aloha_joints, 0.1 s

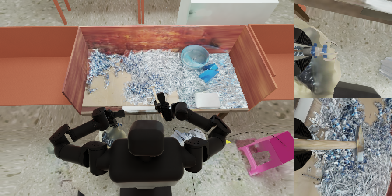R joints -43 -50 51 -130 -100 42 -66, 466 -104 111, 73 19 -66, 31 -95 8, 22. L joints -39 63 -62 -129 3 67 -56, 346 233 -49, 3 -18 -98, -98 -18 0, 18. Camera -160 10 1251, 50 -2 -87, -3 -100 1
[-0.685, 1.107, -1.079, -2.259, 0.056, 1.174, -0.970, 0.19, -0.748, -0.879, 0.896, -2.267, -1.745, 0.738, -1.148, 0.23]

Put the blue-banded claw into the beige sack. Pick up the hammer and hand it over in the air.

[-0.563, 1.162, -0.988, -2.222, 0.134, 1.124, -0.864, 0.00, -0.712, -0.810, 0.928, -2.285, -1.671, 0.678, -1.234, 0.00]
